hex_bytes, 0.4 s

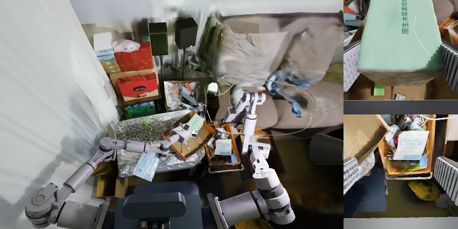R 346 1079 484, -3 100 -3, 100 3 5, 81. L 125 1137 500, 50 66 57, 79 -6 -61, 66. Camera 1331, 0 88 47, 100 0 0

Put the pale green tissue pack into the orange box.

8008008008008008000005A88D8A4D642788A044FC
